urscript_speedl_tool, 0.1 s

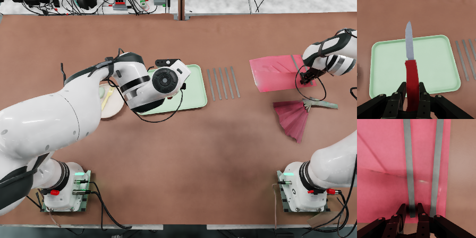R 679 1014 606, 1 100 0, 98 -1 18, 25. L -44 813 458, -1 89 45, 100 0 1, 27. Camera 1028, -1 93 36, 100 1 0

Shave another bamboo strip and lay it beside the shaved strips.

speedl(in_tool([0.000, 0.000, 0.000, 0.00, 0.00, 0.00]), a=5) # right
rq_move(192) # right
speedl(in_tool([0.000, 0.000, 0.000, 0.00, 0.00, 0.00]), a=5) # left
rq_move(255) # left
